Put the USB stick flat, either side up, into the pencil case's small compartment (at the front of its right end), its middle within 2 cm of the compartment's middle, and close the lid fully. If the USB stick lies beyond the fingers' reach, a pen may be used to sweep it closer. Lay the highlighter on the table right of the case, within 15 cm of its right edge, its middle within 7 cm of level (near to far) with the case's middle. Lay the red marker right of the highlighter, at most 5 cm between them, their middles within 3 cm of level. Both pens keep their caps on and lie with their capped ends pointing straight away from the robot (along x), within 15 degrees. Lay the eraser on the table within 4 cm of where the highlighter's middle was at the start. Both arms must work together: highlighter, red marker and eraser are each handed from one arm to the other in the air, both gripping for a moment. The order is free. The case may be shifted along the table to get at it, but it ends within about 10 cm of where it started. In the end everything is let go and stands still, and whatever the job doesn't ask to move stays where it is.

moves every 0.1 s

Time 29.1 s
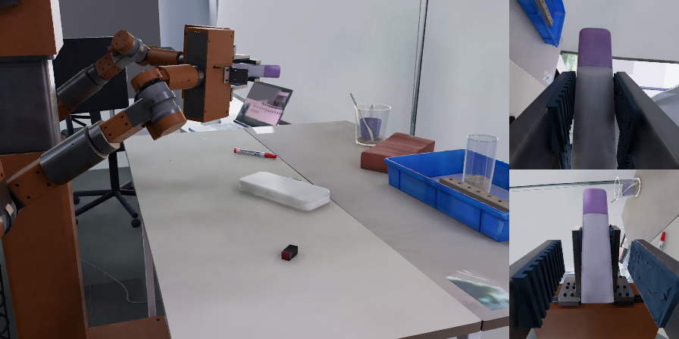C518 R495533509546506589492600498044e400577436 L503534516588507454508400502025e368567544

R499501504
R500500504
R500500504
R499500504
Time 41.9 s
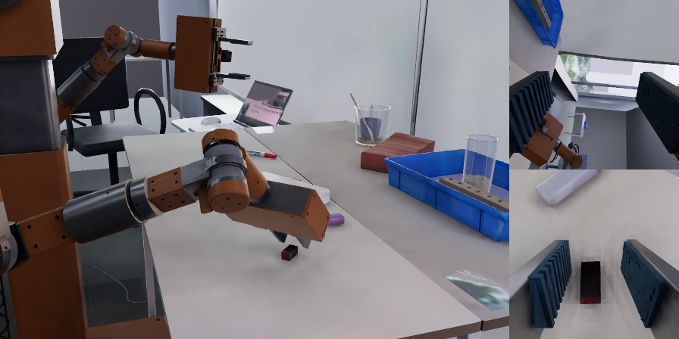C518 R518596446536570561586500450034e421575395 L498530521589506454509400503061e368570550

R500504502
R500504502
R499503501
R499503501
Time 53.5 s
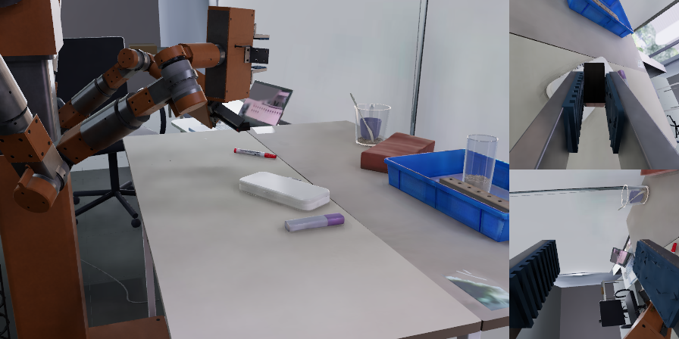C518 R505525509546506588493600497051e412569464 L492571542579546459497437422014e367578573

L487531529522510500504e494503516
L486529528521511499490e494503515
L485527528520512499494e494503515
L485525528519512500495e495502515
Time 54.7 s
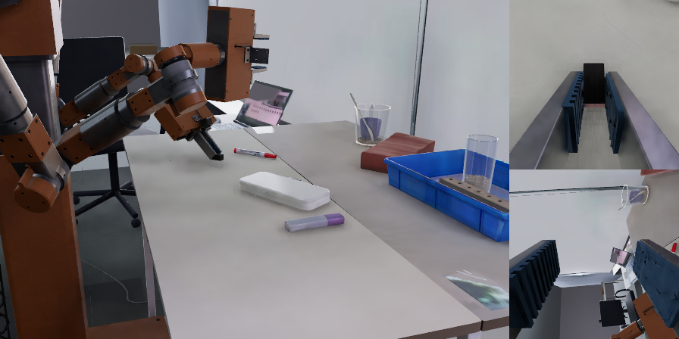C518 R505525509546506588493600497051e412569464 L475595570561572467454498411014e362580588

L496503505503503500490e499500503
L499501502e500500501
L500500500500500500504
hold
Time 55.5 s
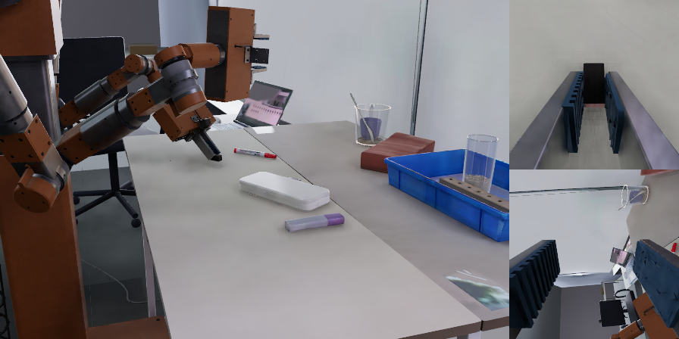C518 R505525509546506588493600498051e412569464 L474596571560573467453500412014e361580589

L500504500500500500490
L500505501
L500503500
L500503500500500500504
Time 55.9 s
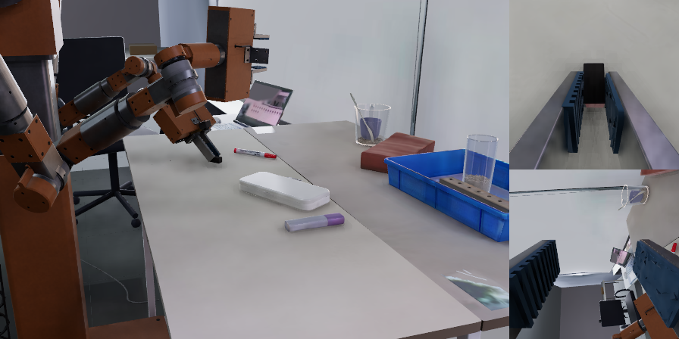C518 R505525509546506588493600498051e412569464 L474597571561573467453500412014e360580589

L500504500
L500504500500500500490
L500504500
L500503500500500500504
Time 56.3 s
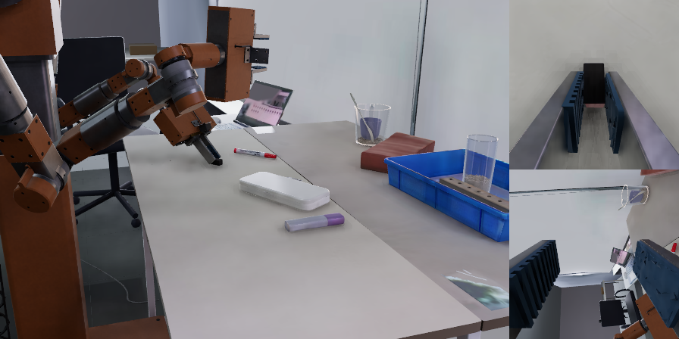C518 R505525509546506588493600498051e412569464 L475599571561572467453500412014e360580589

L499503500
L499503500500500501490
L500504500
L501504500500500500504
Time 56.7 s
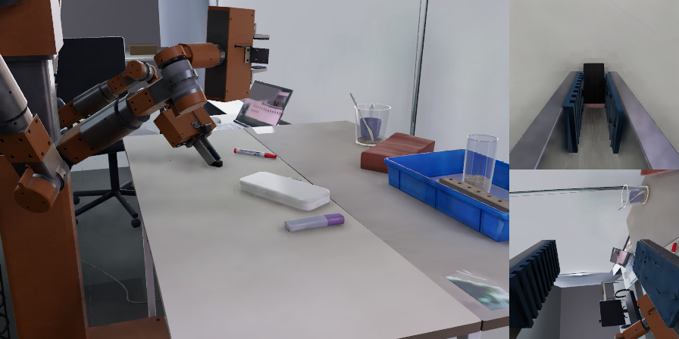C518 R505525509546506588493600498051e412569464 L475600570561572467453500412014e359580589

L500503500
L500500500500500500490
hold
L500501500500500500504
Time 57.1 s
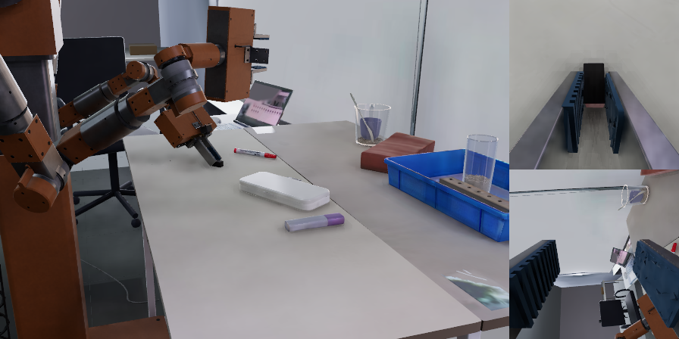C518 R505525509546506588493600498051e412569464 L475600570561572467453500412014e359580589

L500499500
L500498500500500500490
hold
L500500500500500500504
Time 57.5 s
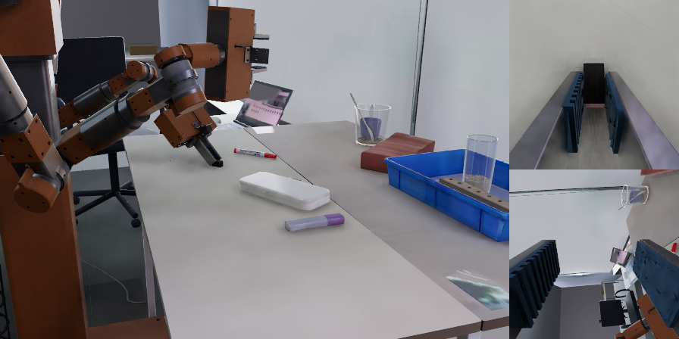C518 R505525509546506588493600498051e412569464 L475600571561572467453500412014e359580589

hold
L500498500500500500490
L500496500
L500498500500500500519
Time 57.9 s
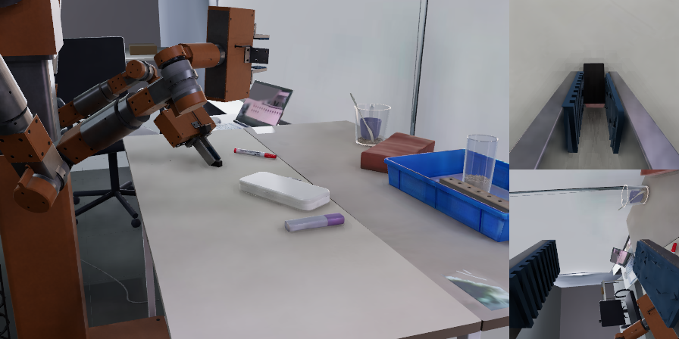C518 R505525509546506588493600498051e412569464 L474600571560573467453500412017e359580589

L501499500500500500518
L500500500500500500512
hold
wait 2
L502490501
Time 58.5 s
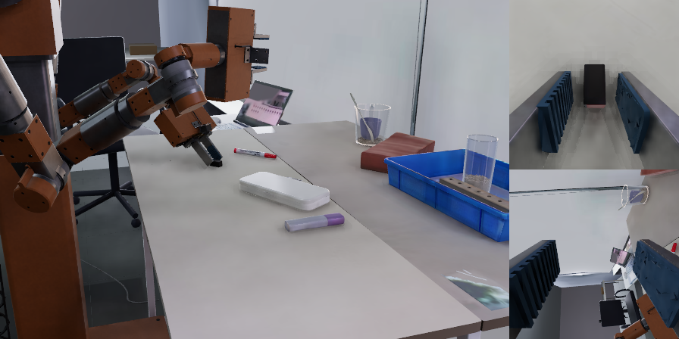C518 R505525509546506588493600498051e412569464 L474599571560573468453500412032e361580590

L503481502
L515475510500500499511
L526474518499500498511
L531474522
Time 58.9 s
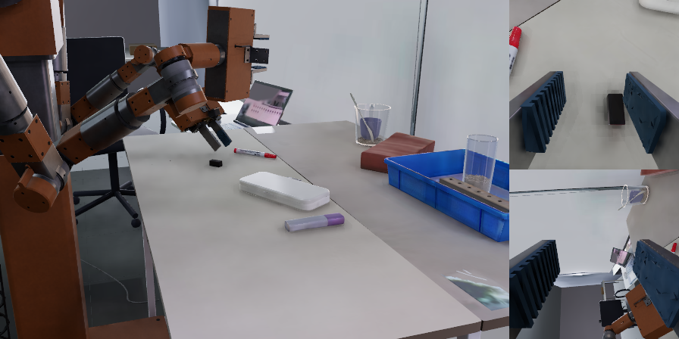C518 R505525509546506588493600498051e412569464 L482589576561572466452499412042e371579593

L531475522
L526478519500500498500
L520483515
L511492508
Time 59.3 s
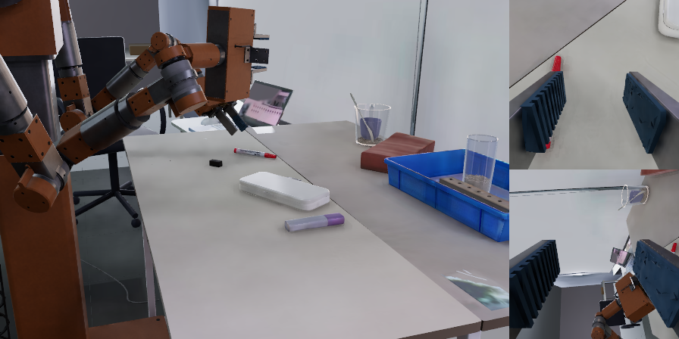C518 R505525509546506588493600498051e412569464 L491581583562571466452500412042e383576600

L503497503
hold
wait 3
L504500499e500500505
L512499498501501498500e503497522
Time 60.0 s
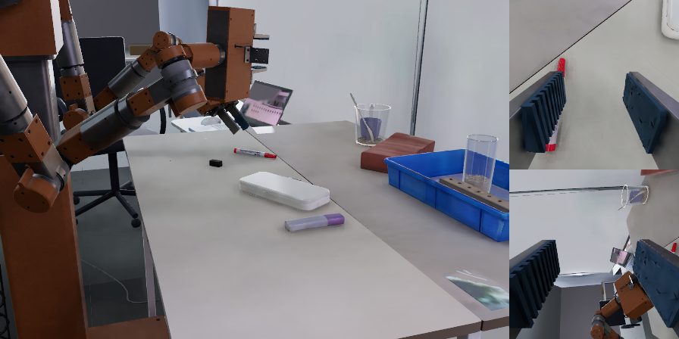C518 R505525509546506588493600498051e412569464 L493581583562571466452500412042e384575604

L520499497501502496500e505493542
L522504499501502496500e507487558
L520511503e508479567
L514520508e508472569
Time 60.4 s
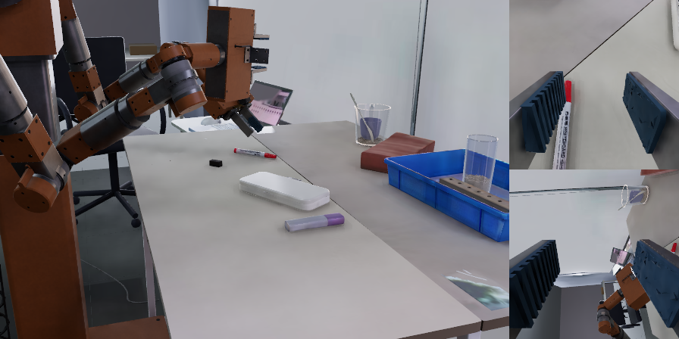C518 R505525509546506588493600498051e412569464 L502584582565567465451502413042e386568627

L508525518501500503500e506468566
L502527523501499504500e504467556
L500522525500498503500e500472543
L498515519500498502500e499482526
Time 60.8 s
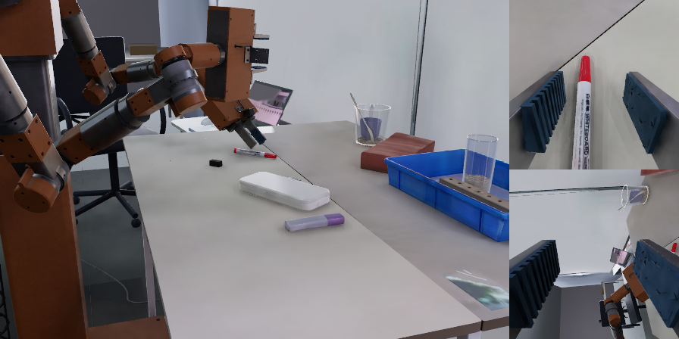C518 R505525509546506588493600498051e412569464 L503594591562570466452500412042e387557649

L500505508e500493509
L500501502
hold
hold
hold
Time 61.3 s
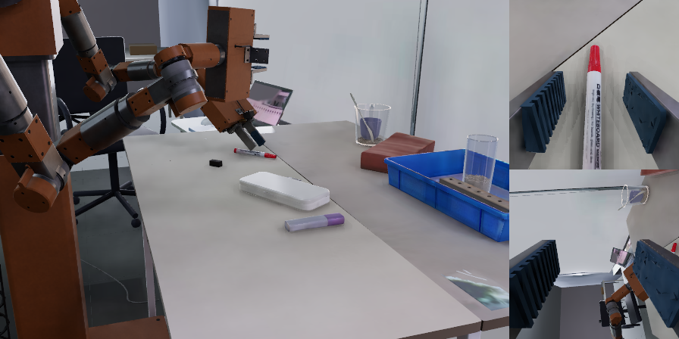C518 R505525509546506588493600498051e412569464 L503595593562571467453500412042e387555651

L500501499500500500489
L501503499500500500489
L501504500500501500495
L501504500
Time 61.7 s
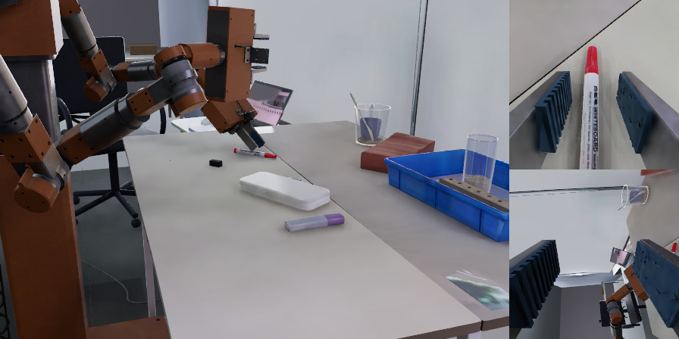C518 R505525509546506588493600498051e412569464 L503596592562571466452500412033e387555651

L500503500
L500503499
L501504499
L501504500
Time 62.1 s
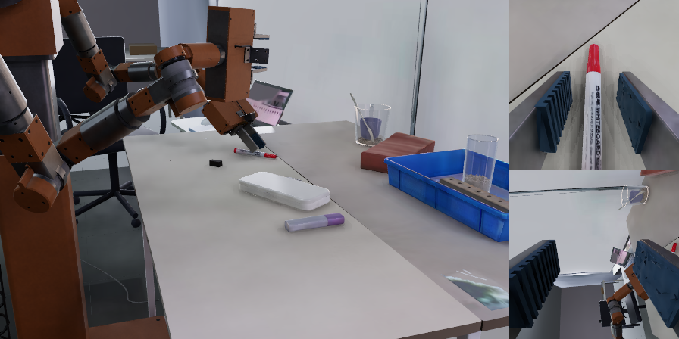C518 R505525509546506588493600498051e412569464 L504597592562571466452500412033e387555651

L501504499
L500502499
L500502499
L501504500
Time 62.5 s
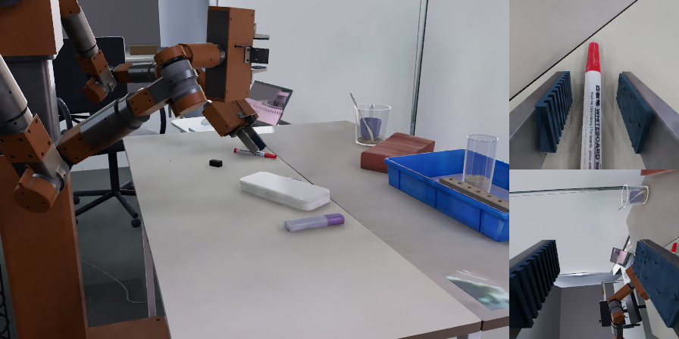C518 R505525509546506588493600498051e412569464 L504598592562570466452500412033e387556650

L501504500500501500500
L501504499
L500502500
L500503500
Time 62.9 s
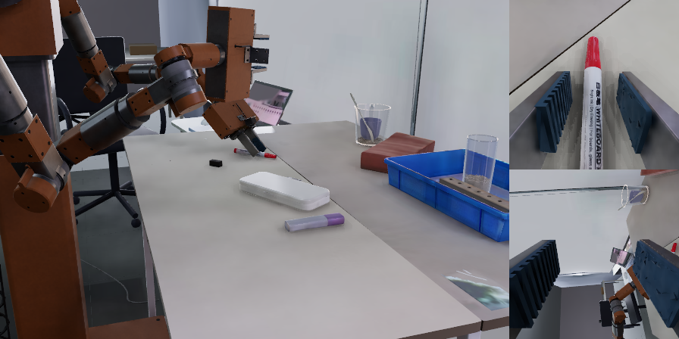C518 R505525509546506588493600498051e412569464 L504599592562571466452500413033e387556650

L501504499
L500504500
L500504500
L500503500
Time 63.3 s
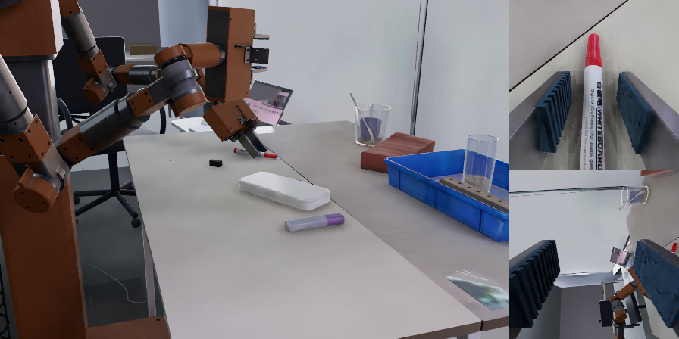C518 R505525509546506588493600498051e412569464 L504601592562570465451500413033e387556650

L500503500
L500504499
L500504499
L500500500
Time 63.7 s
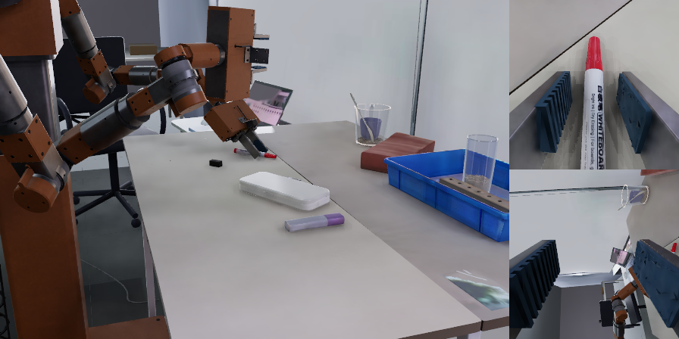C518 R505525509546506588493600498051e412569464 L505601591563570465452500413033e387556649

L500500500
L500501500
L500499500
L499499500
hold
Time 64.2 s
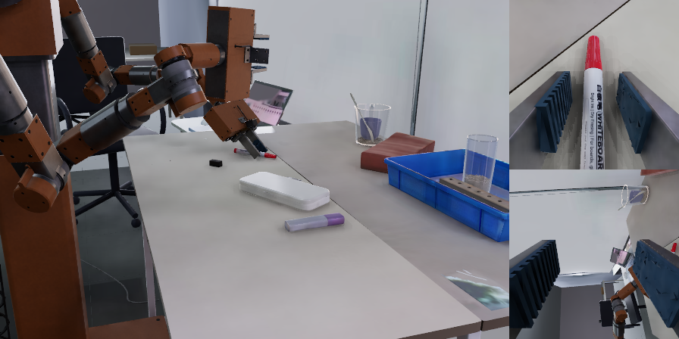C518 R505525509546506588493600498051e412569464 L505601591562570465451500413033e387556649

hold
hold
L500500500500500500475
L500500500500500500475
L500500500500500500485
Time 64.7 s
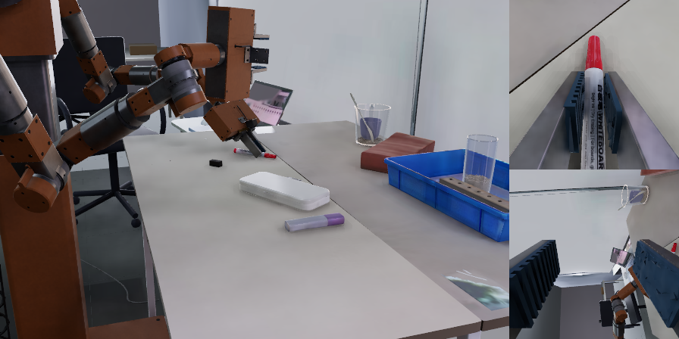C518 R505525509546506588493600498051e412569464 L505601591562570465451500413013e387556649

L500500500500500500495
L500500500500500500495
L500500500500500500495
L500489496498499500490
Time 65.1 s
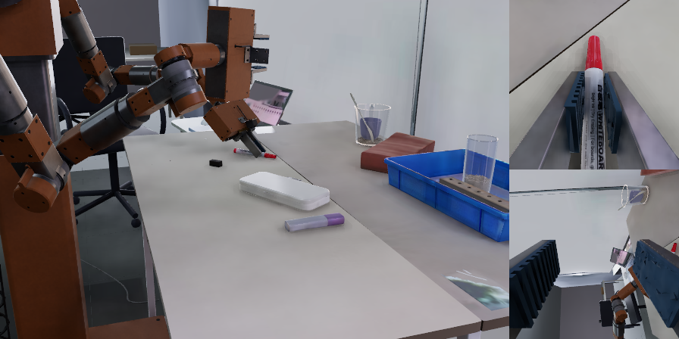C518 R505525509546506588493600498051e412569464 L504600591562570465452499413013e387556649

L501478493496498500490
L501475484490496501490
L502474476485494502490
L503474474484493503490
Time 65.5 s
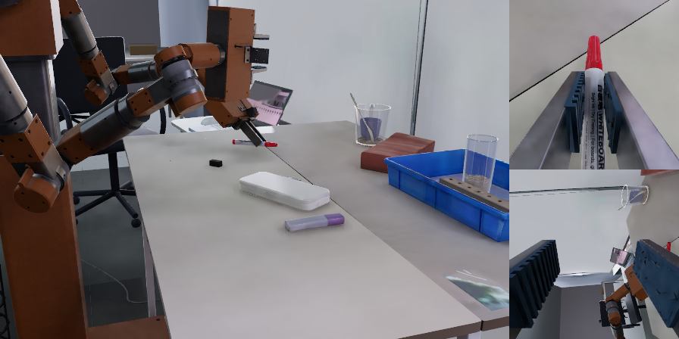C518 R505525509546506588493600498051e412569464 L505590584563565458458484411013e388558646

L502475474484493503490
L502475473484493502490
L502475473484493503490
L502474474484493503490
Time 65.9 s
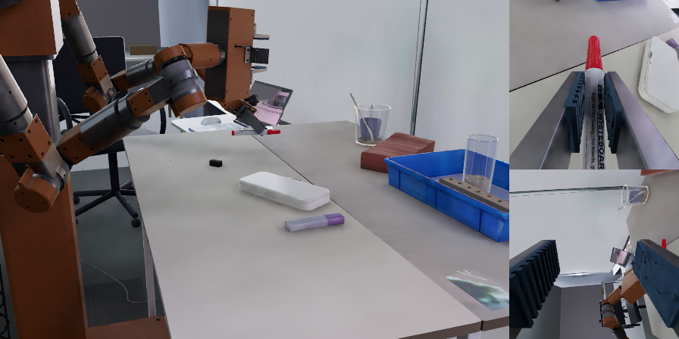C518 R505525509546506588493600498051e412569464 L506579572566557451469460414013e389563638

L502474474484493502490
L502475473484493502490
L502475473484493503490
L502475473484494503490
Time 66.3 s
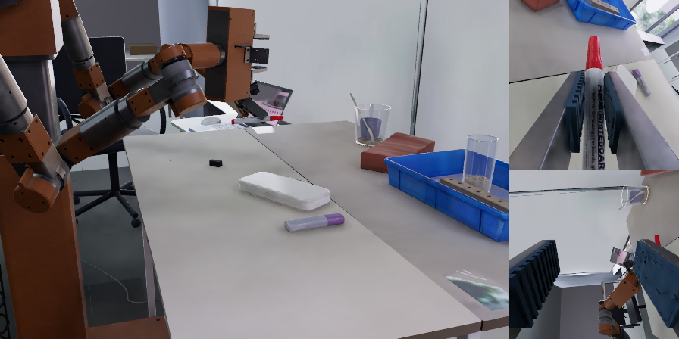C518 R505525509546506588493600498051e412569464 L507568561570546445480439423013e389568625

L502474474484494502490
L501474474484493502490
L501475473484493503490
L502475473483493503490
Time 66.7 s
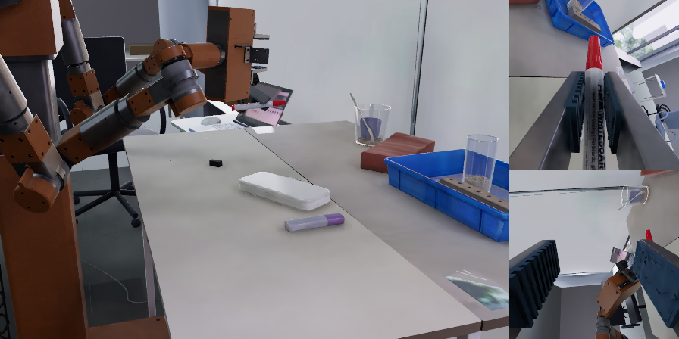C518 R505525509546506588493600498051e412569464 L508557550574535443490422439013e389573609

L502474474483493502490
L501474473484493503490
L501474473484493503504
L502473473483494502490
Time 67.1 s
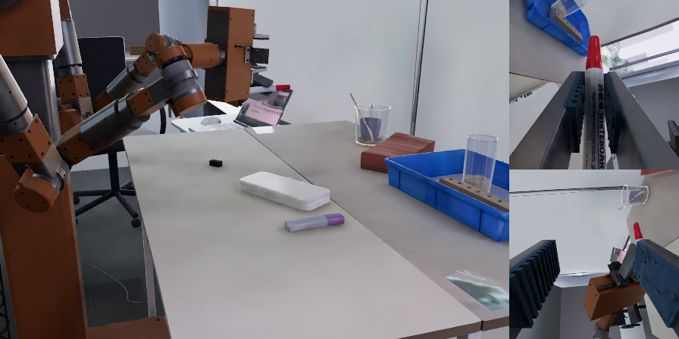C518 R505525509546506588493600498051e412569464 L510546539580524445499409459013e387575587

L502475473483494503495
L501474473484493503500
L501473473484493503495
L502473473483493503490
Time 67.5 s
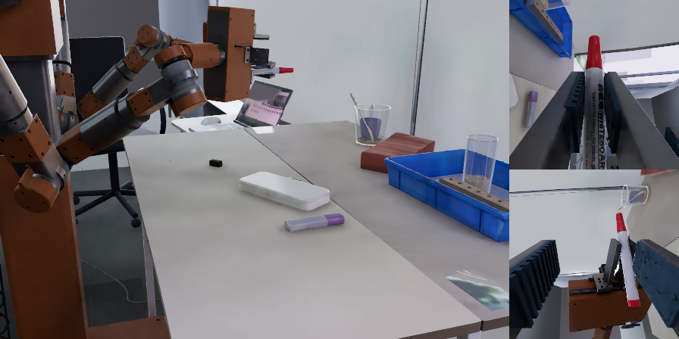C518 R505525509546506588493600498051e412569464 L511535528585514449505402483013e384571564

L502473473483493502490e490487458
L501480477486495502490e493492476
L500484482489496502490
L500492491495498501490
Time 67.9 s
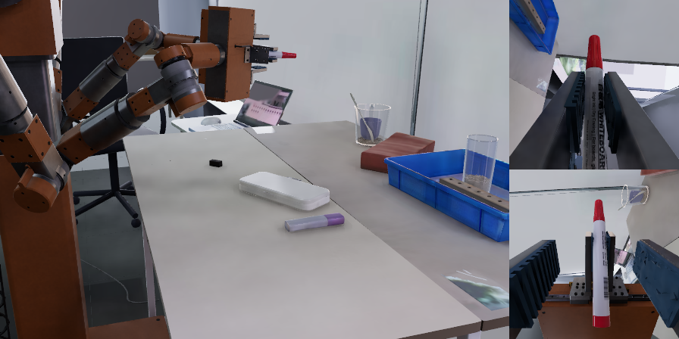C518 R505525509546506588493600498051e412569464 L511526519589506454508400502013e381567550

L500498497e501501503
Le502503507
hold
hold
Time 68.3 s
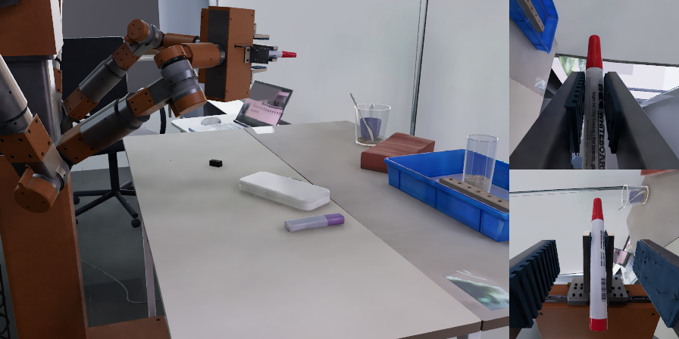C518 R505525509546506588493600498051e412569464 L511526519589506454509400502013e381567550

hold
R500501502500500500479
R500502505500500500479
R499501506500500500488
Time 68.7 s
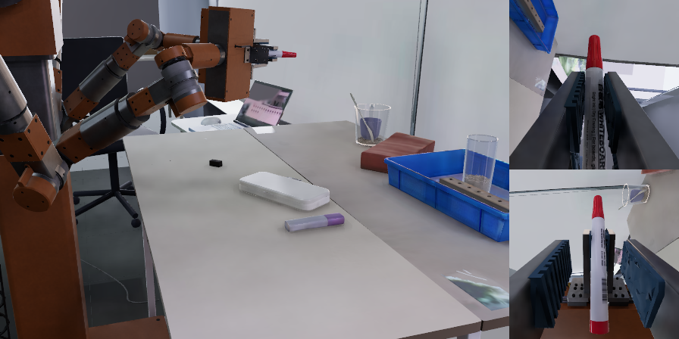C518 R505525511546505589492600498033e412568464 L511526519589506454509400502013e381567550

R499501504
R499501504e498504492
R499501504e499505490
R499502504
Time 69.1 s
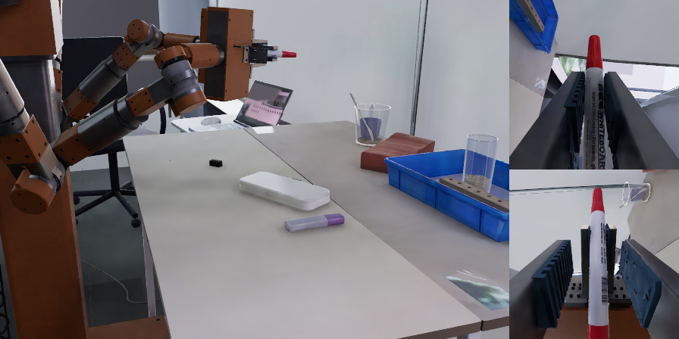C518 R504525513546505589493600498032e411569463 L511526519589506454509400502013e381567550

R500500504
R499500504
R499500503
R500500503e500503494
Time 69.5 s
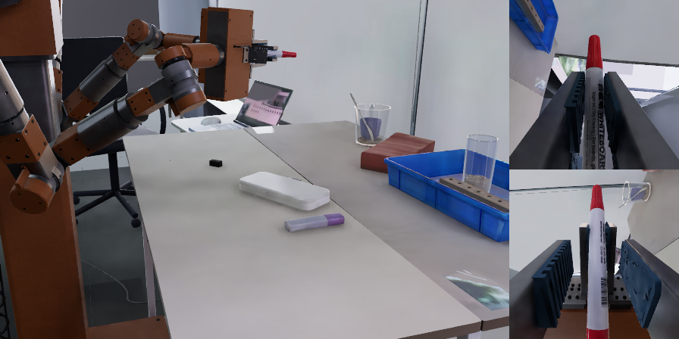C518 R504525514546505589493600498032e410569463 L511526519589506454508400502013e381567550

R500501503e500504493
R499502503500500501500
R499500504
R499500504
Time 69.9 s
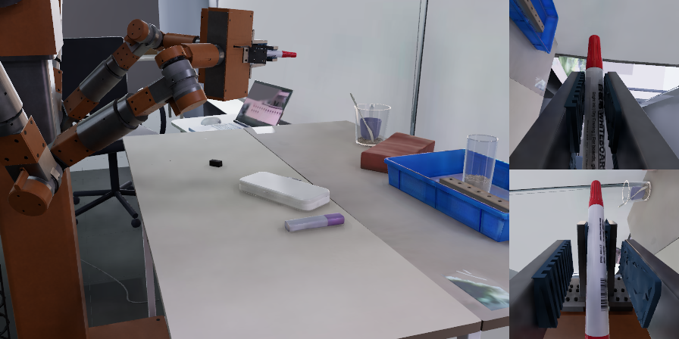C518 R504525515546505588492600498032e410570462 L511526519589506454508400502013e381567550

R499500503
R500500501500500500476e501503494
R500500500500500500476e502503494
R500501500499500500486
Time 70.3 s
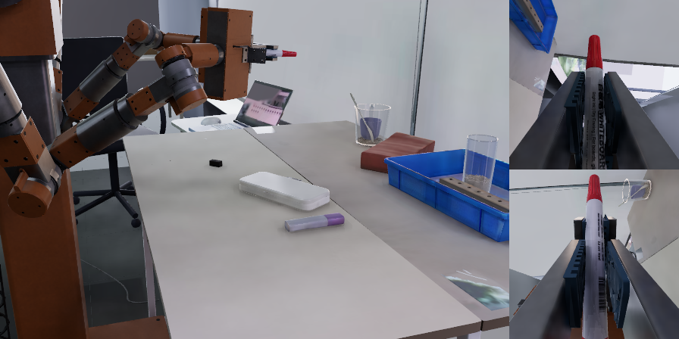C518 R504525516546506589492600498013e410570461 L512526519589506454508400503013e381567550

R500500500500500500495 L500500500500500500504
R500500500500500500495 L500500500500500500490
L500500500500500500495
R500500501500500500504
